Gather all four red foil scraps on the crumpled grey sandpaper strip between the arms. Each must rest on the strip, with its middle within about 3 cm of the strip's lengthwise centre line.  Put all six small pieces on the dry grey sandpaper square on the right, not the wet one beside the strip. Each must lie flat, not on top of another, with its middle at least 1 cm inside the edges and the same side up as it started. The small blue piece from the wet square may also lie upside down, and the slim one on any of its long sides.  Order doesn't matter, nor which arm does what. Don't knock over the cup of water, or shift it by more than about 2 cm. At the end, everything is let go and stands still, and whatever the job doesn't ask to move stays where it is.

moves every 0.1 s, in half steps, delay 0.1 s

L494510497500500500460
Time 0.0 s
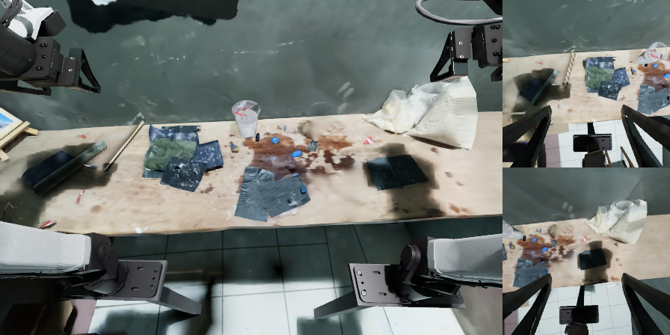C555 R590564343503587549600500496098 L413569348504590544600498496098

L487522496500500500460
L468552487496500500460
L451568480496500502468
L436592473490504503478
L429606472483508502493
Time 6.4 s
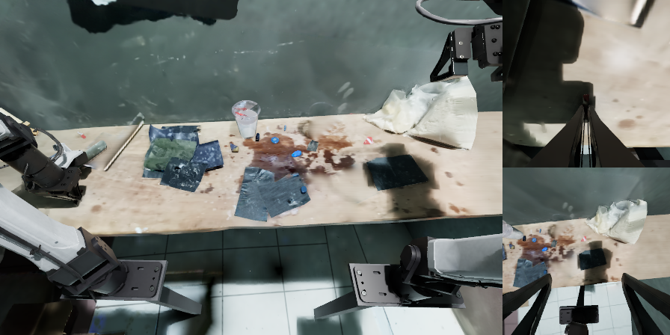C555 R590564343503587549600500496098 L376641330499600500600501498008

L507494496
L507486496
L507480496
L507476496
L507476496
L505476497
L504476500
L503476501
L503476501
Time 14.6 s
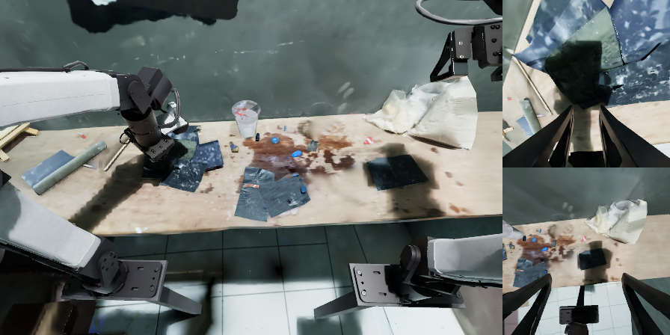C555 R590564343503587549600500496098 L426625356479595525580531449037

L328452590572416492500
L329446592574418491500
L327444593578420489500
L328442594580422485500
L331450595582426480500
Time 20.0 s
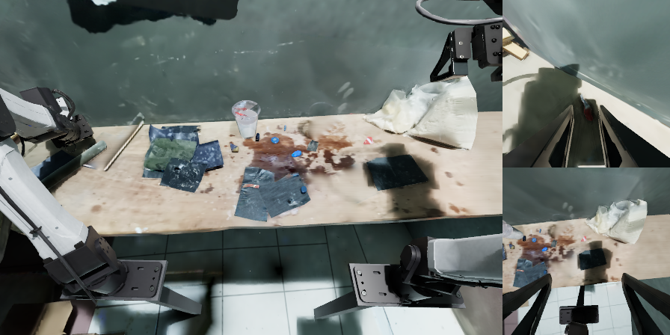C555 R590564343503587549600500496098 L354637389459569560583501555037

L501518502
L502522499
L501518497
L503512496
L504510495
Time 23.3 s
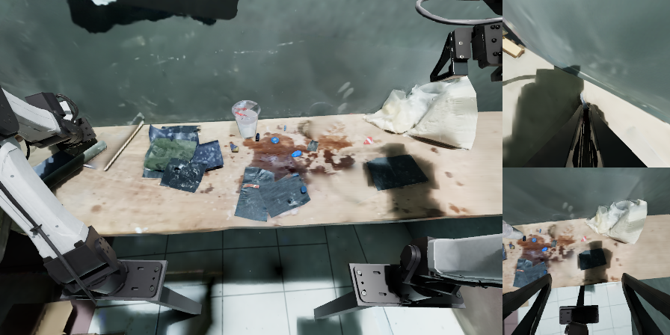C555 R590564343503587549600500496098 L354640389458568561583501555010

L501502497
L504502498
L504502498
hold
L503494496
L504488495
L506482495
L506474495
L504474495
L504478498
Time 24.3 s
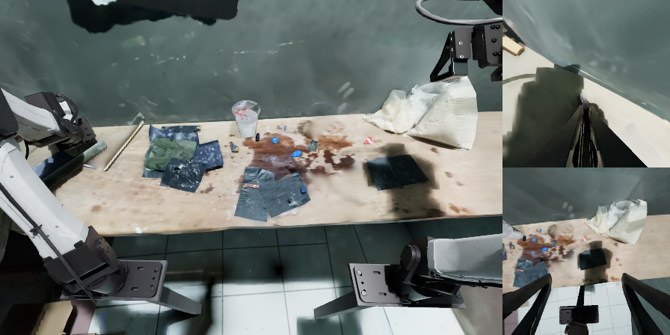C555 R590564343503587549600500496098 L355640388459570559583502555010

L501478502
L502478504
L499478503
L499478503
L500478504
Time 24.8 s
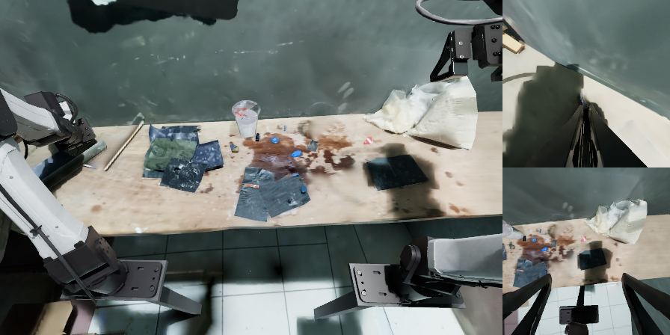C555 R590564343503587549600500496098 L355640387460571558583502555010

L497478508
L497480511506500503490
L495480512506500503490
L493480513506500503491
L492480511506500503491
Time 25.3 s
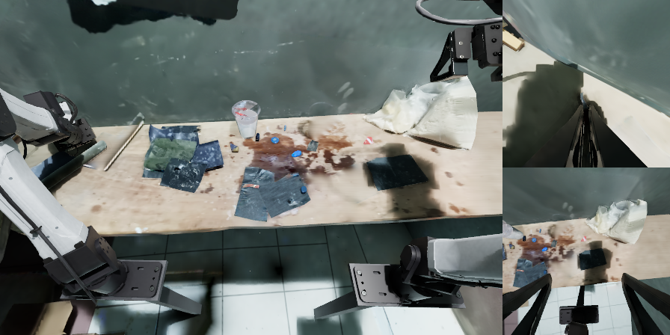C555 R590564343503587549600500496098 L356640387460571558583501555010

L494482510506500503491
L494484510506500503491
L494488510
L496490509
L496490509
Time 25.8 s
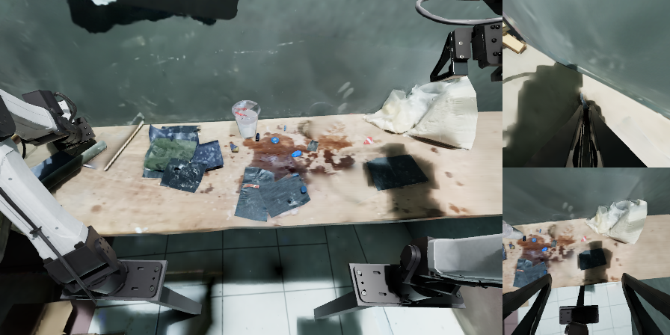C555 R590564343503587549600500496098 L355639387460571558583501555010

L496490509
L495492507
L497494506
L496496505
L497498504
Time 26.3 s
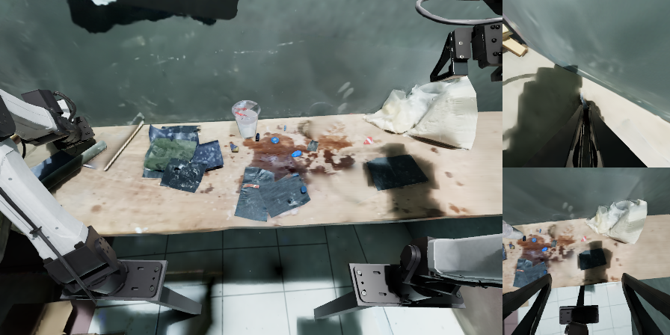C555 R590564343503587549600500496098 L355638388459569560583501556010

hold
hold
hold
hold
hold
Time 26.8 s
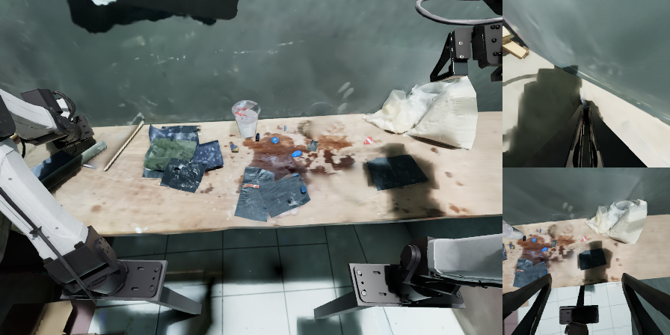C555 R590564343503587549600500496098 L355637388459569560583501556010

hold
L503490496497500499505
L505478493
L525450478496502500500
L546428462493506499500
L590432439480520497500
L633462417466532495500
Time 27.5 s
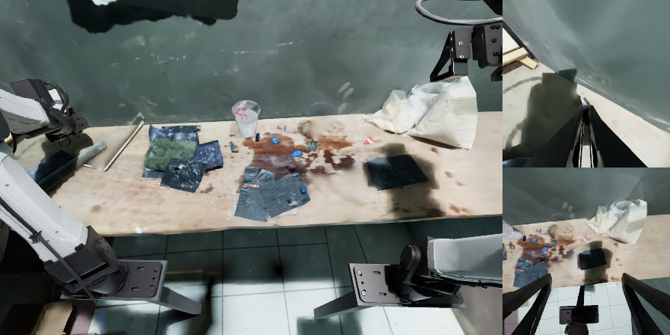C555 R590564343503587549600500496098 L358622388458564565584501554010

L666516399451550492500
L680550392441562490500
L683568388439570491500
L682568387443574491500
L681564385450578490500
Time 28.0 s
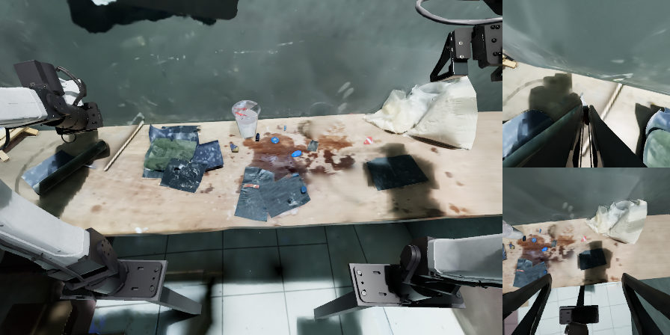C555 R590564343503587549600500496098 L389618376482576562598507521010

L679558384454580490500
L677554385461580491500
L679552384466582491500
L676550383471582488500
L671548383477582487500
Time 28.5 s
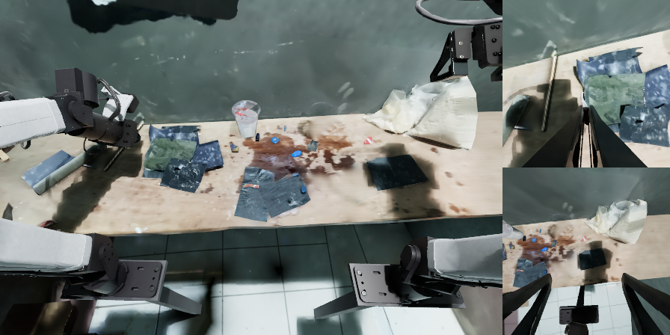C555 R590564343503587549600500496098 L424620362514584553595503470010

L666544386484580486500
L664542387488580486500
L662538391496578484500
L659534399504576482500
L658528406513572477500
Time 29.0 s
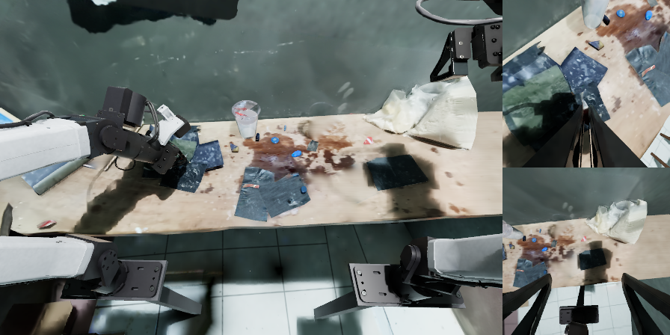C555 R590564343503587549600500496098 L458624344545581537568495427010

L658522417519568476500
L645524428520554478500
L633532439518540482500
L602548453510522488500
L575556467505508493500
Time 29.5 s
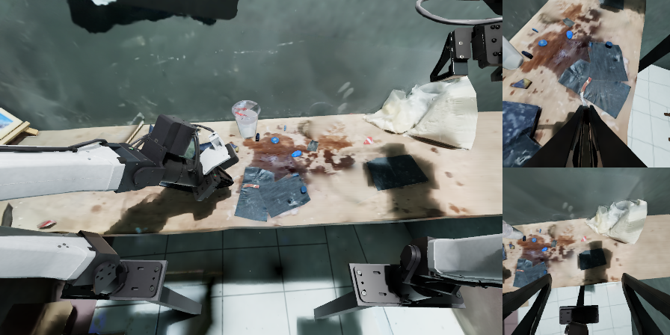C555 R590564343503587549600500496098 L489628329568570523533499405010

L541556488
L517556498503492501500
L499552503501492502500
L489550501500492504500
L487546496498494505500
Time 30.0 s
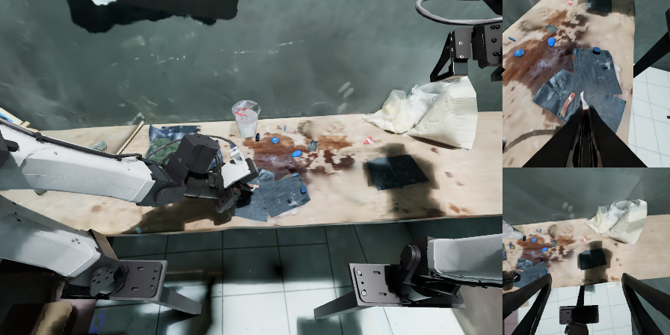C555 R590564343503587549600500496098 L496633328571566524532500405010

L484544495497496508500
L482540491497496508500
L481540490497496511500
L478538489495496512500
L478538489495496512500
